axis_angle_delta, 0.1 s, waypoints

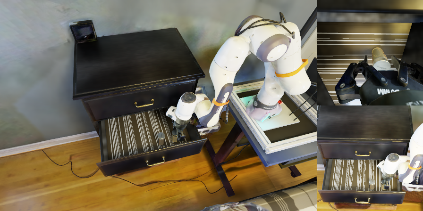R 527 2 -341, 8 0 -100, -1 100 0, 74. Camera 785 508 658, -16 -59 -79, -97 24 2

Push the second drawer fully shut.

position: 0.2 0.2 7.0; rotation: -0.65 -0.74 0.17 0.4; gripper: 7.4
